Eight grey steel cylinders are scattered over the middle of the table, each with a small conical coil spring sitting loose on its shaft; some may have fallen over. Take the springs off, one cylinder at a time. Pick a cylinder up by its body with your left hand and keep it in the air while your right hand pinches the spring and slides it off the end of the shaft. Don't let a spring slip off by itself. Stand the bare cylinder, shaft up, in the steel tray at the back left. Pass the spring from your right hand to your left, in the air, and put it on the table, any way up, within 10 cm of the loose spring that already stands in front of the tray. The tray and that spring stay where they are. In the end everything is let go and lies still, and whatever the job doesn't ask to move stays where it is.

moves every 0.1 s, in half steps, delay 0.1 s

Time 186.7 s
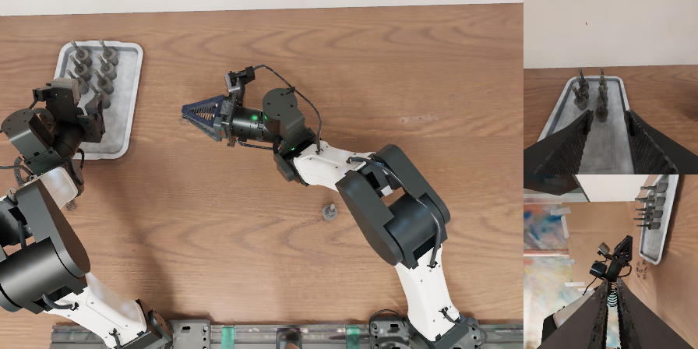C571 R457682347402499520499600501015 L406696364512538592599498488038

L563436389485516510500
R490498503 L568448398485516510500
R477498505 L575454403485516510500
R448496511 L593466422483516510495
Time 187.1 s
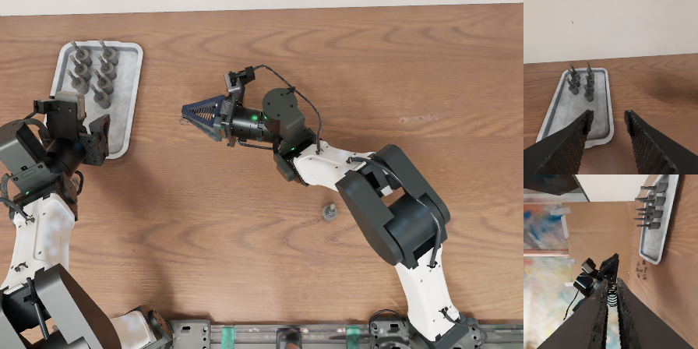C571 R457682346402499520499600501015 L418684344516550585598499482038

R423496520 L609476440481516510495
R420498524 L599494471483510508495
R430496525 L577502496487504508500
R452496526502506500500 L544508506489496505500
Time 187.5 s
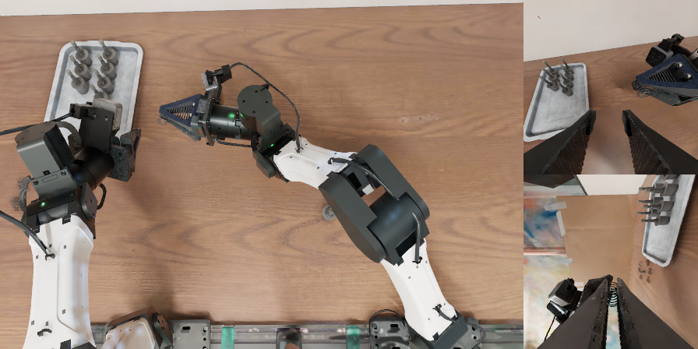C571 R446682347401499517499600501015 L435681338523558578596500471032

R468494526502508502500 L523504507492494503500
R483496520502506500500 L503502504496492501500
R490500517 L498504502496494499500
R492500515 L496506499496496497500
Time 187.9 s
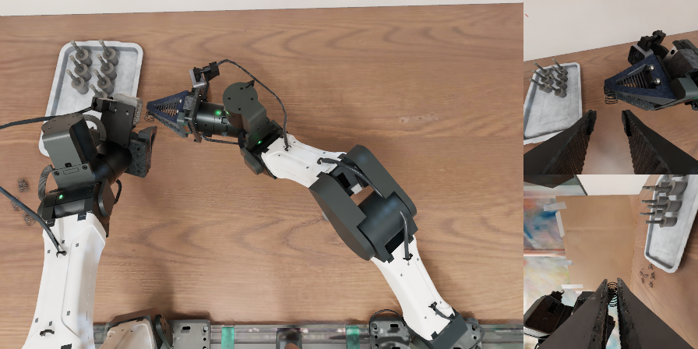C571 R441681349402499518499600501015 L440681339521560577596502472032

R494500513 L498506498
R494500513 L498504498
R494500511
R495500509
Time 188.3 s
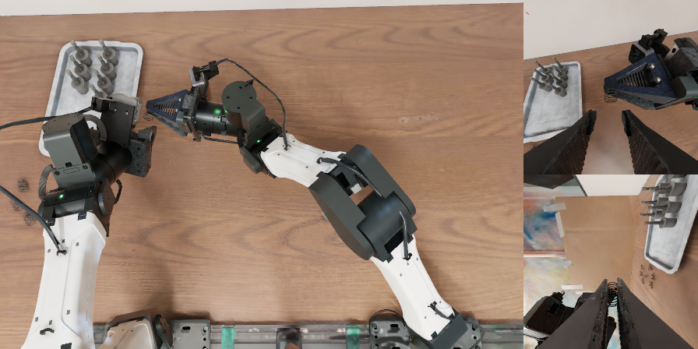C571 R441681349402499518499600501015 L440681339521560577596501472032

R497500506
hold
hold
hold
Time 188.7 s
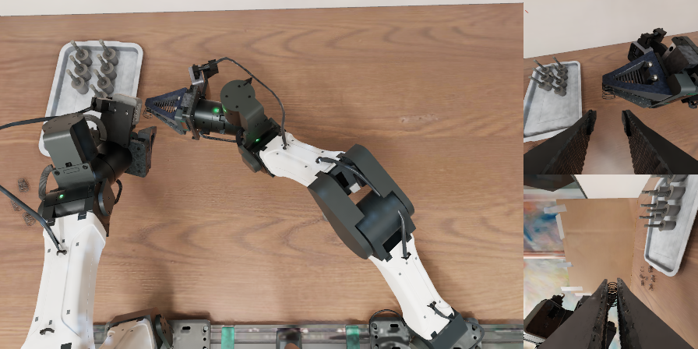C571 R440681350402499520499600501015 L440682339521561577596501473032

hold
hold
L503500506
L504500515
L504498529
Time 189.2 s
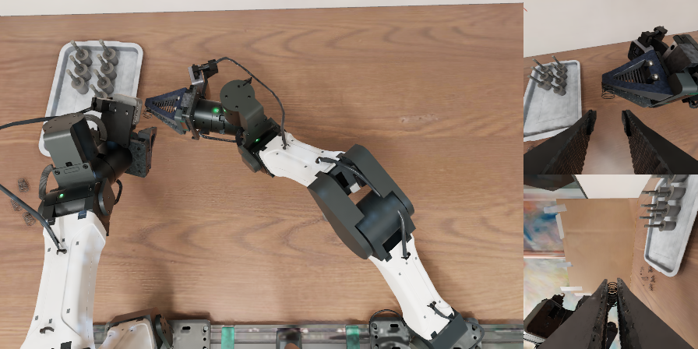C571 R440681350402499520499600502015 L440682339521561576596500473032

L509494540
L509492538
L506492529
L502492518
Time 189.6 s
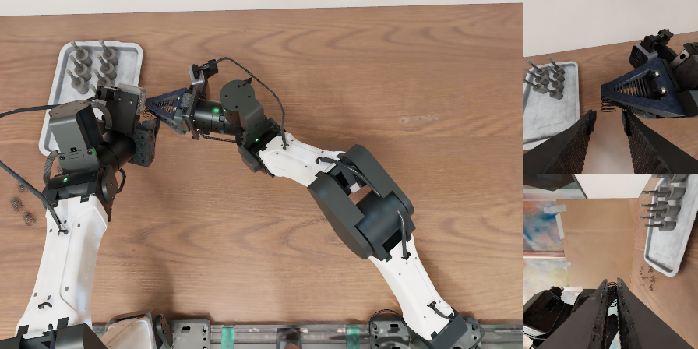C571 R440681350402499520499600502015 L441683345522562575596499472032

L500492512
L499492508
L501492508
L501492508504498503495
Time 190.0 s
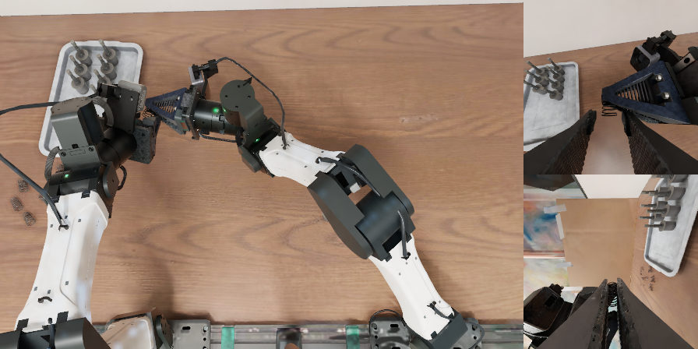C571 R440681350402499520499600502015 L441683345522562575596499473032

L501494504502498502495
L499494504502498502490
L499494504502500500490
L500496502502500500490
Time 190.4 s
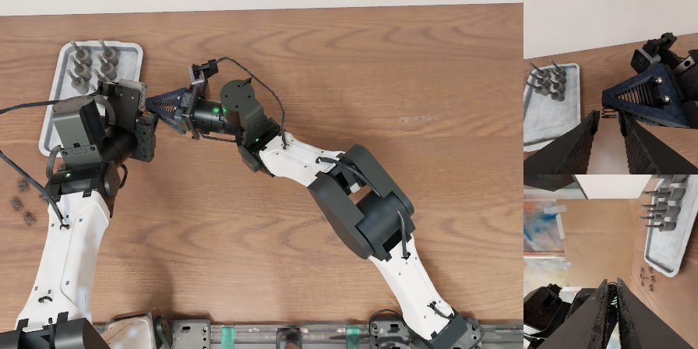C571 R440681351402499520499600502015 L441682346521562576596500474021

L500498500502500500490
L500498500502500500491
L500498500502500500491
R500502498498500500517 L500500500500500500495
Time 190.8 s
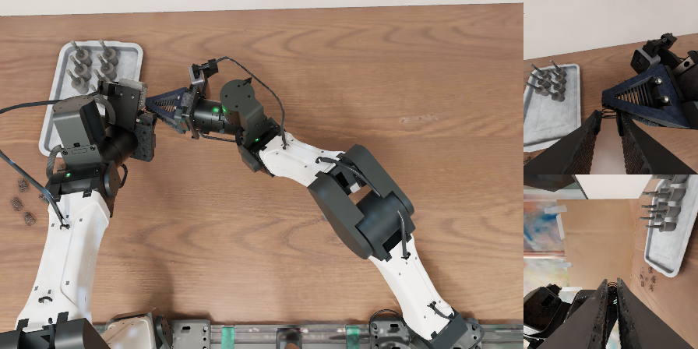C571 R440681351402499520499600502015 L441682346521562576596501473017

R500502498498500500517 L500500500500500500495
R500502498498500500510 L500500498500502500495
L501502496498502500505
L494504481498498500500
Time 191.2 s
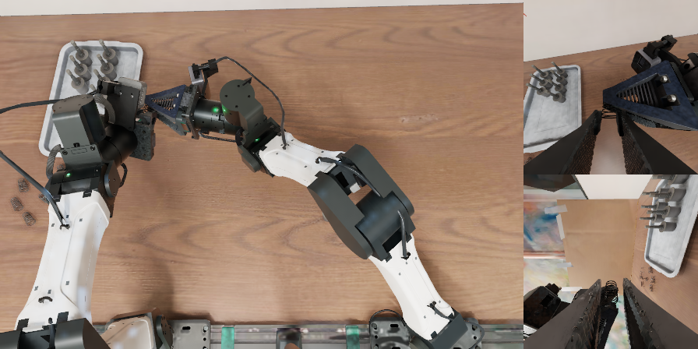C571 R440681351402499520499600502031 L441682347520561577597501474017

L490504466498496500500
R515502496502500500500 L463514428494488499500
R529502494 L433532394488478498500
R568502493523498497500 L403546380486472498500
R596486493545496498500 L393556383488472498500
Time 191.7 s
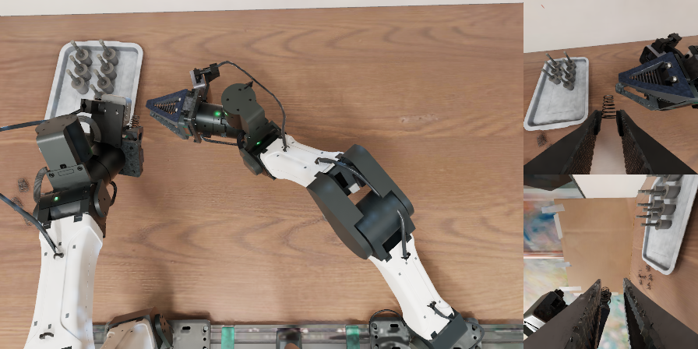C571 R441685349402500519500600501031 L433682336512562577599500484018

R613462499567494499500 L386564388486474498500
R613440503583492499500 L387568392486476498500
R600438495591488498500 L388568398486480500500
R590446488593486496500 L392570403486482498500
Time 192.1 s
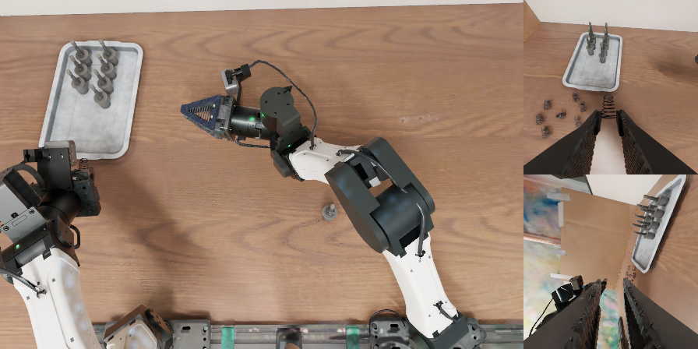C571 R460686350401497516503595531031 L406690317492567573599500511018

R584456487596486495500 L395582407486482496500
R582460487596486495500 L397588410486482496500
R580458489598486495500 L409598423488482496500
R578456488598486495500 L420606437490484497500
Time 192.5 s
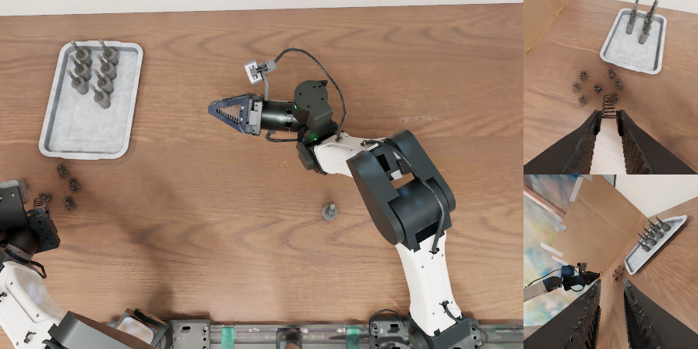C571 R470685351401496510503578563031 L386699304481572567596501526018

R576456488597486497500 L461610462491490493500
R577456486599486497500 L496612481493494491500
R572460487595486497500 L517596494493498491500
R568462487591488496500 L523586493493496489500
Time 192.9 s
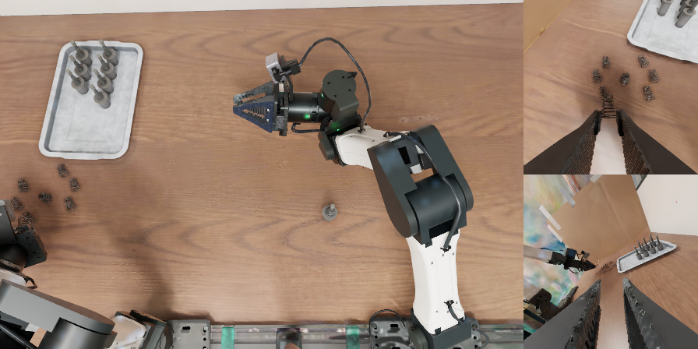C571 R482684351400497502500545589031 L374713300474572564594504533018

R556464487579488496500 L523566491494496487500
R548464486571490499500 L527554492494498487500
R534464488556492501500 L525538491495498489500
R526464489542494502500 L525530491495498491500
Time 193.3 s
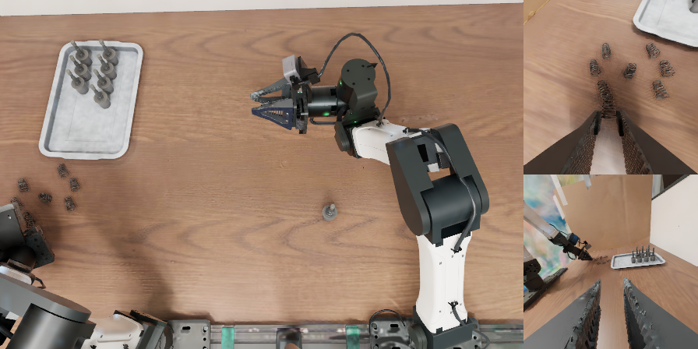C571 R489683351400500496496514599031 L374720300474573563594504534018

R519466492528498502500 L526528489495498489500
R517462496522500503500 L526526489495500489500
R514464498516502502500 L526526489495500491500
R514464498514502502500 L524524489495500491500
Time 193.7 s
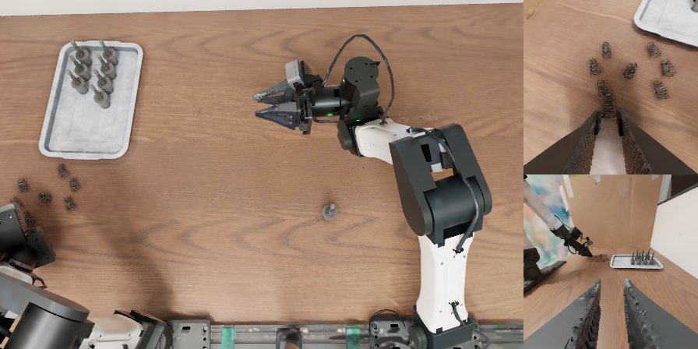C571 R490683350400501493493504600031 L374721300474573563594503535018

R514464498512502502500 L521522491495500491500
R514466500512502502500 L513512496
R512474500508502501500 L508508497
R506490499 L506504497
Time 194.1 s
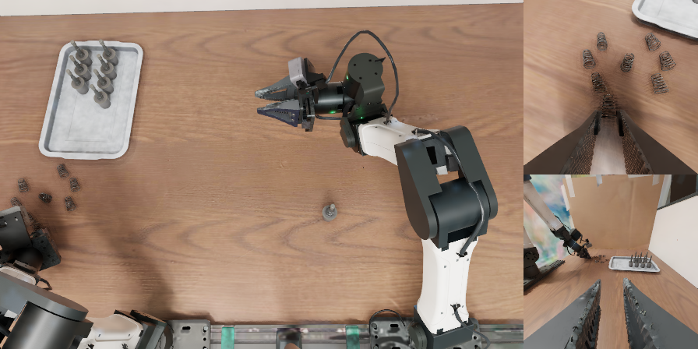C571 R491679350400500494494499600031 L376723299476575562594501535018

L504502499
R500504498
hold
hold
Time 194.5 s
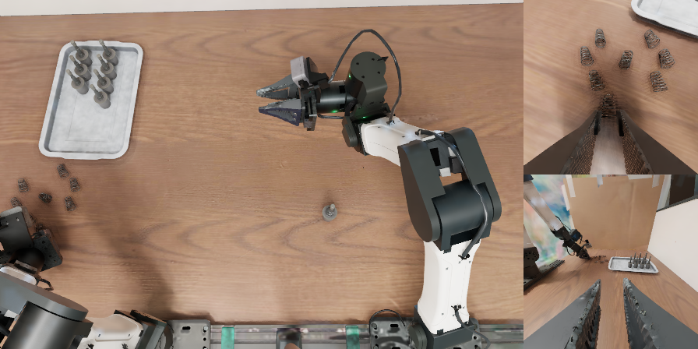C571 R492678350400501494494498600031 L377724299477576561594501535018

hold
hold
L498498500502500502514
L498498500502500502514
L498498500502500502508
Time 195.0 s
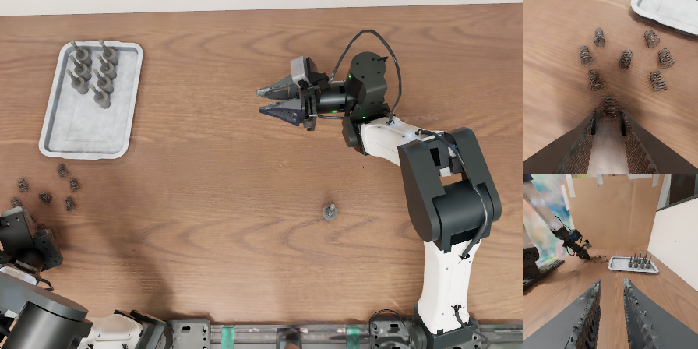C571 R492678350400501494494499600031 L378724299477576561594500535030

L496496501
L496484501
L498474502502502500500
L498442502504510501500
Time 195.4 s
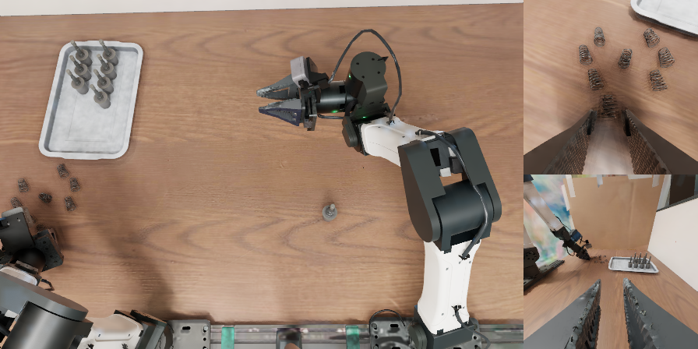C571 R492678350400501494494499600031 L378725298478576561594499535030

L489408507510516503500
L516386518519534509500
L550382521527548510500
L598406523531558508500
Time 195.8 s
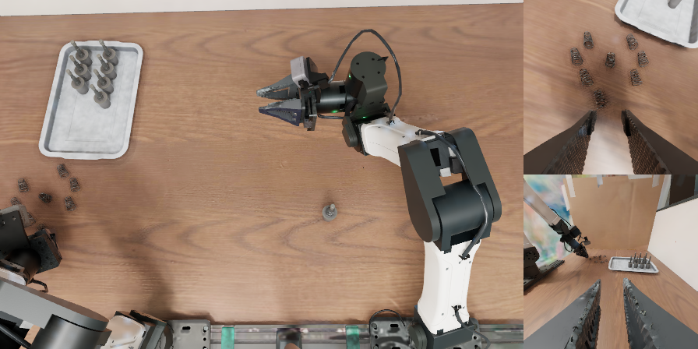C571 R492678350400501494494499600031 L384716297490578562596491527030

L620422526533560508500
L642442525533562506500
L663460522532562500500
L665468522531560498500
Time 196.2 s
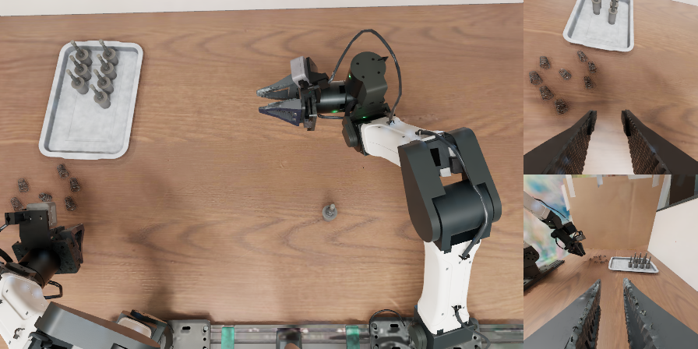C571 R492678350400501494494499600031 L405707299509571570599489498030

L665470520531558496500
L665474516529554494500
L666476512528550490500
L658480509522544485500
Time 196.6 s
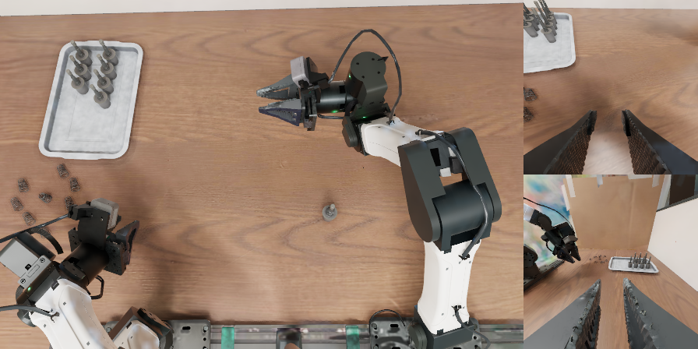C571 R492678350400501494494499600031 L433704301533562572593492464030

L644482507517538480500
L633488502507532477506
L621496500499526476506
L613502501497522479505
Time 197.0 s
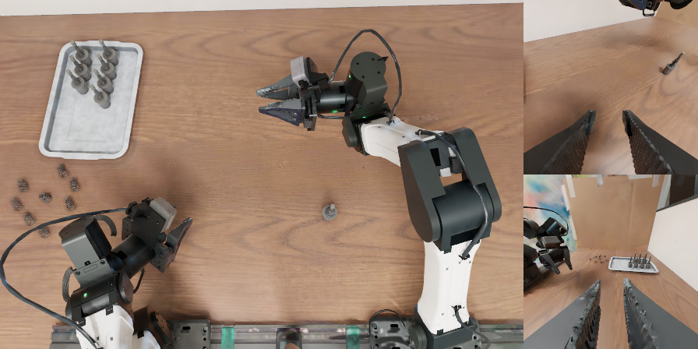C571 R492678350400501494494499600031 L458701303556549567578497437034

L607508500494518483500
L597514501492516487500
L588518504491512489500
L580524505491512493506
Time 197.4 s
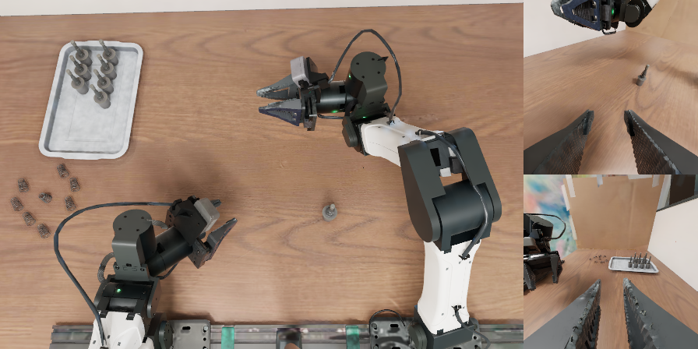C571 R492678350400501494494499600031 L479699303572540557563497422038

L578526506495514495506
L580524509499516496505
L582528507500518498500
L586530507502520498500
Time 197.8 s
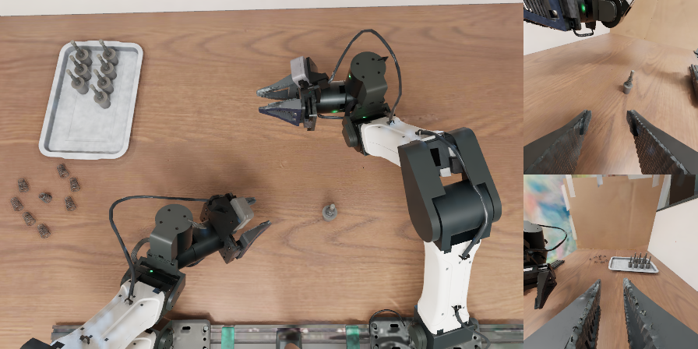C571 R492678350400501494494499600031 L495703303581537546551495414044

L593522514506522497500
L594522523509524495500
L590526524511524495500
L572530520509522495500
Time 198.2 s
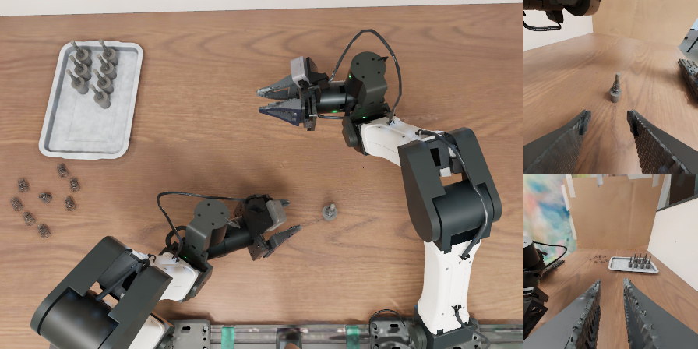C571 R492678350400501494494499600031 L510709304587534535538497407045

L559530512509520495500
L539520507508516497500
L530512504508514497500
L520498505508510497500
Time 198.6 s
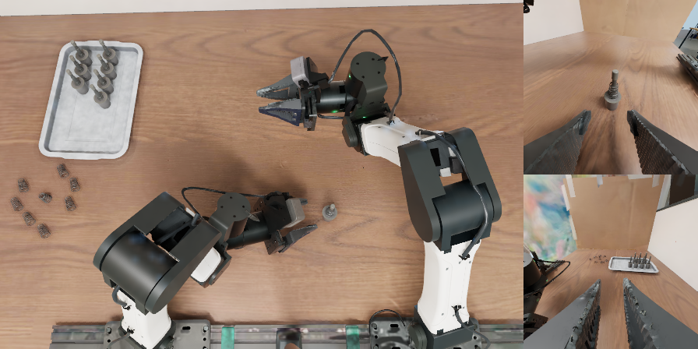C571 R492678350400501494494499600031 L518715305590533528530498405045

L516494504506508497500
L514490504506506497500
L513492506506506497500
L513492506506506497500
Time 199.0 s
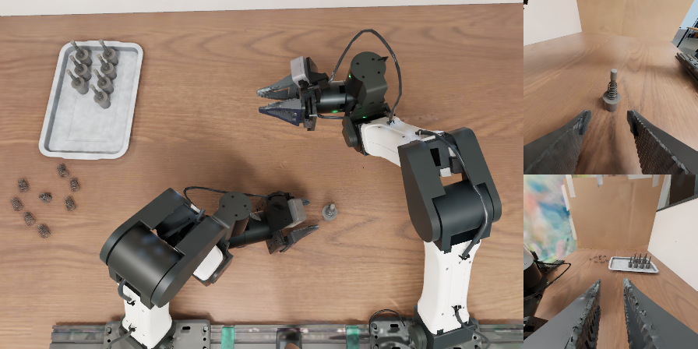C571 R492678350400501494494499600031 L518716305591533527529498404045

L511492506506506497500
L508492503506504497500
L506496501
hold
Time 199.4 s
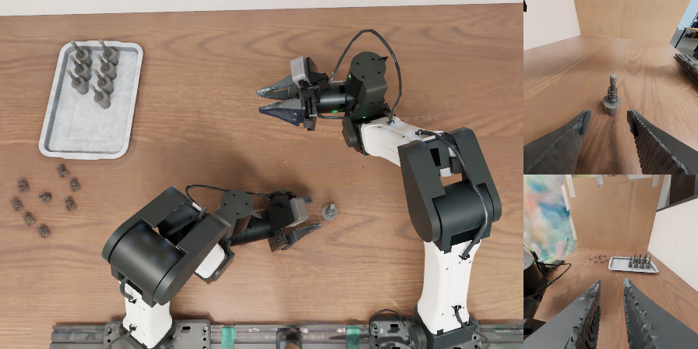C571 R492678350400501494494499600031 L519715306592531526527500404045

hold
hold
hold
L504502501
L510506501
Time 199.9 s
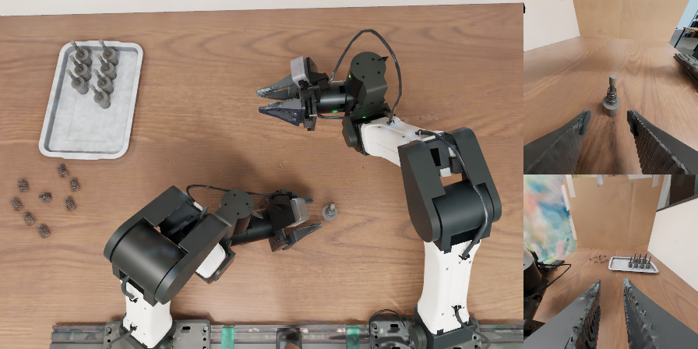C571 R492678350400501494494499600031 L520715306592530526527501404045

L524516503
L533524506
L535530511498494502500
L532532516496492501500
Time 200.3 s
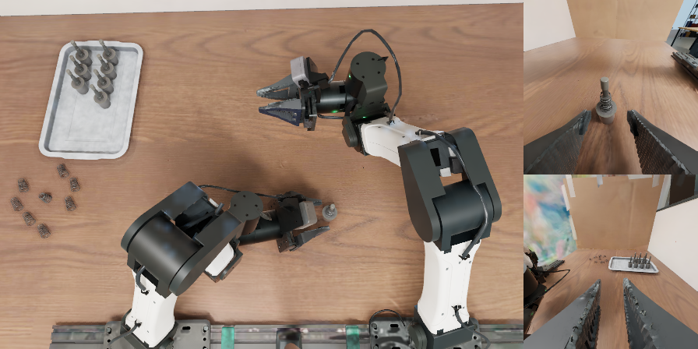C571 R492678350400501494494499600031 L526718305593530522523502403045

L522524517496490501500
L512518518496490501500
L502508514496490501500
L498506512498492502500
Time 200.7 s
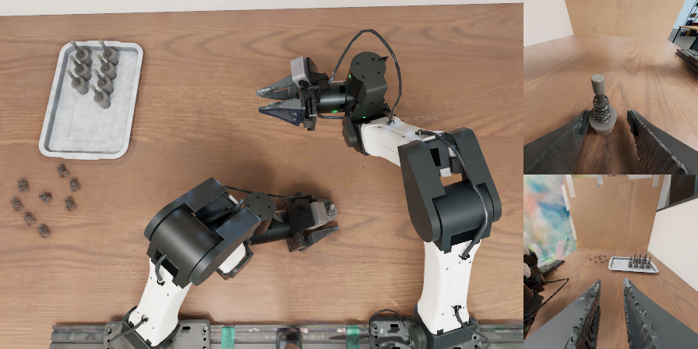C571 R492678350400501494494499600031 L529721306593530523523502403045

L497504510498492502500
L497504508498492502500
L497504508496492501491
L497504510496492501491
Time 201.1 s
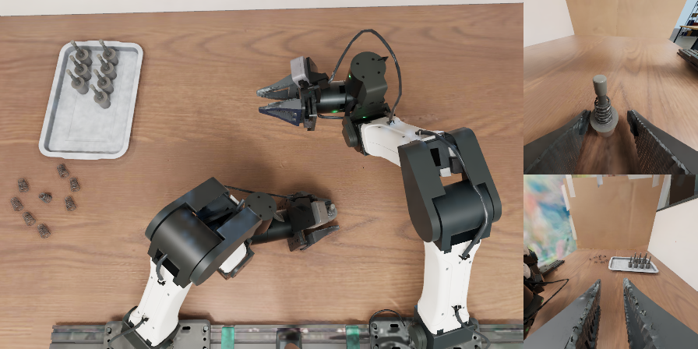C571 R492678350400501494494499600031 L529721306593530523524502403043

L497504508498494500482
L497502506498496500482
L498502502498498500482
L498502500498500502483
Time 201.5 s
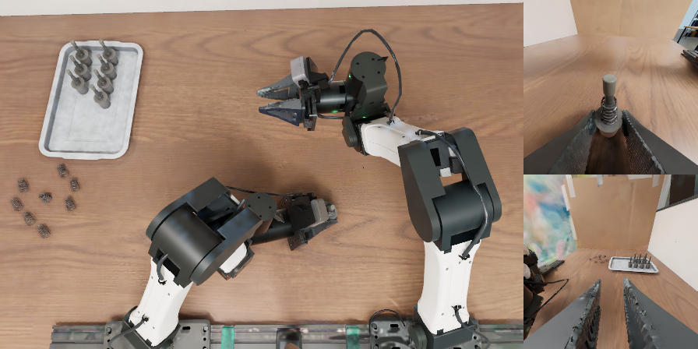C571 R492678350400501494494499600031 L529721307592530526527501404026

L498490500500500502491
L498476500500500500491
L498438500500496500491
L498400502502494498490
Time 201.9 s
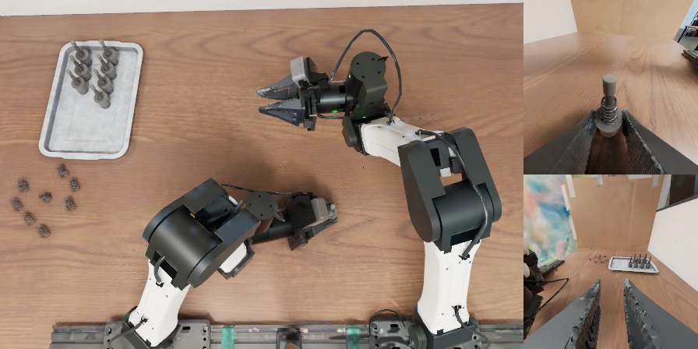C571 R492678350400501494494499600031 L529721307590534525528498404026

L458374525507488493490
L423366546511482489490
L381398563509480493490
L364422567509482495490
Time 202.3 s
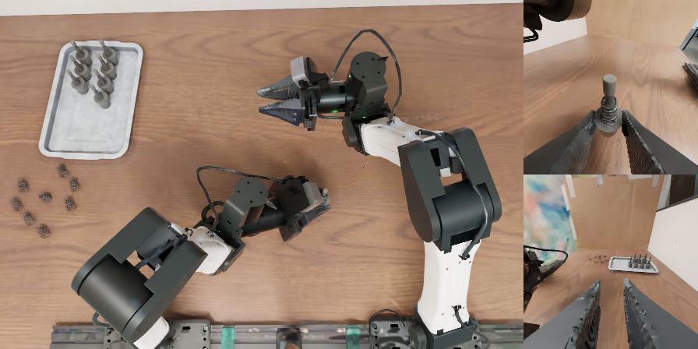C571 R492678350400501494494499600031 L518704315587535536539497408026

L363438562511488495490
L366444555513492496490
R488500500500498500500 L372444555515494496490
R476502501500496500500 L375434562519496494490
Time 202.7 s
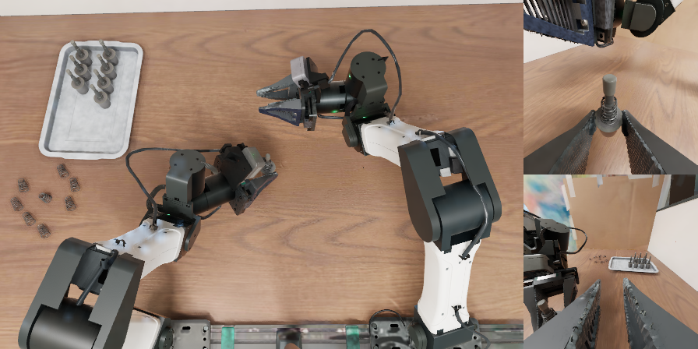C571 R492678350400501494494499600031 L491701328579538549555493417026

R447502501500494500500 L386424571523496495490
R415500499502494502500 L391422574525496497490
R405504501 L418434570522498499490
R412518508 L437448564518498498490
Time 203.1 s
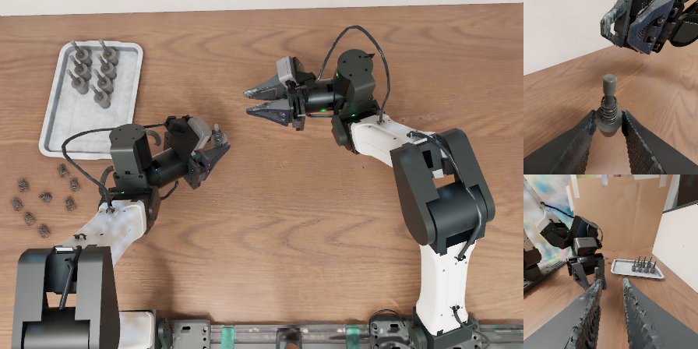C571 R484676347401500489489497599031 L473694340573535558564496423026

R437526518494506499500 L472464545512502498490
R455524522494506499500 L494472531510502497490
R473522523496506499500 L506476517508504499490
R483524522496506499500 L505476509508506499490
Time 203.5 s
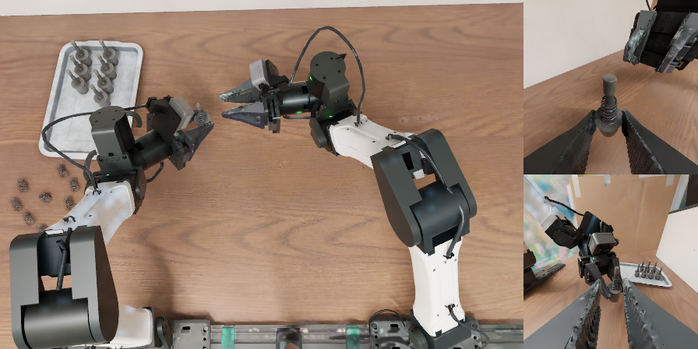C571 R475675346401500488488496599031 L467692348571533562566499425026

R487524519496506497500 L501474508508504499490
R487524519494504497500 L501478506506504499490
R488522517 L503480504506504499490
R488518517 L503480504506504499490
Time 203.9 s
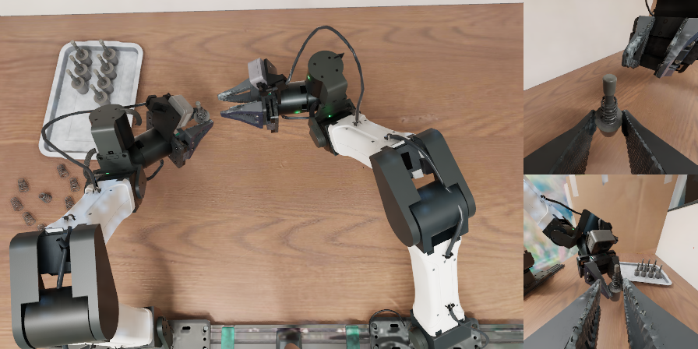C571 R475676347401500489489498599031 L467691349571533562566499425026

R490520511 L502484502506504499490
R493514505 L502488500504504499490
R496504503 L504490497
L504492499
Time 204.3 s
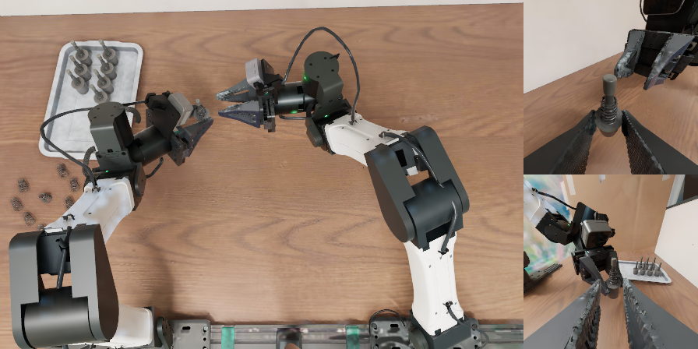C571 R473679349400501490490499600031 L467690349571532562566500425026

L502494498
L500496498
L500496500
hold
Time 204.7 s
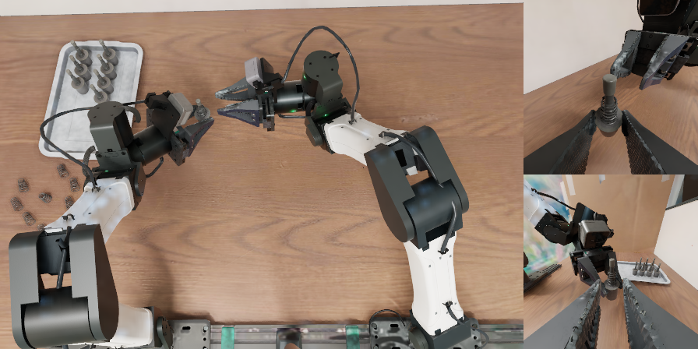C571 R473678349400500490490499600031 L467689349572531561565500424026

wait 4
R490502497
R482504498
R462504495
R450504495
R454502498500502502500
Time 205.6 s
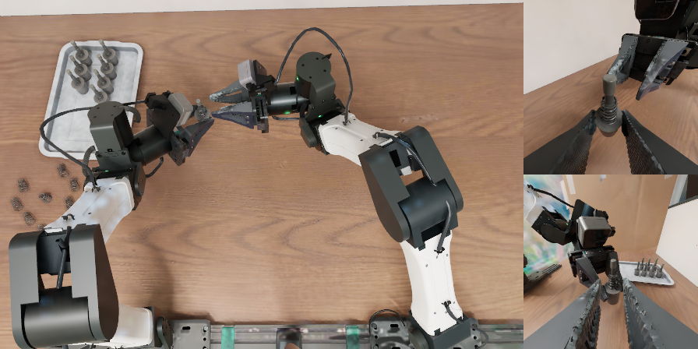C571 R468679348401501489489499599031 L467689349572531561565500424026

R467498502
R487498508
R493498505
hold
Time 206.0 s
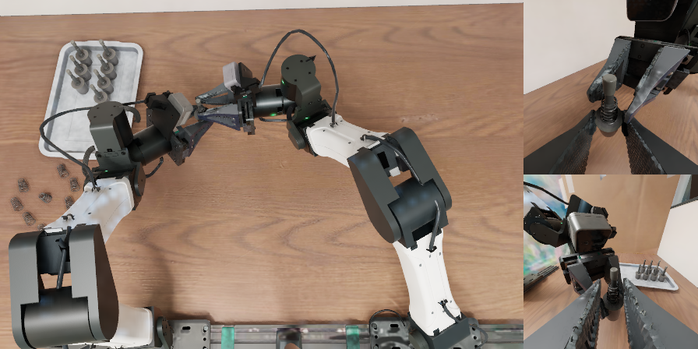C571 R464679348401500490490498599031 L467689349572531562565500424026

hold
R498500500498502500495
R498500500498502500495
R500500500498502500490
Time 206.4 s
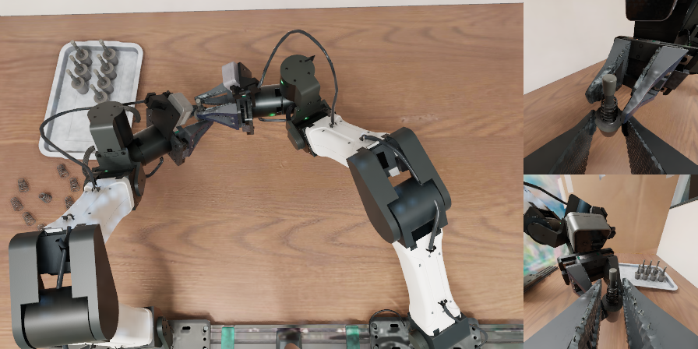C571 R463679348401500490490498599028 L467689349572531562565500424026

R502500500498500500490
R502500500498500500490
R502500500498500500491
R502494500498500500492
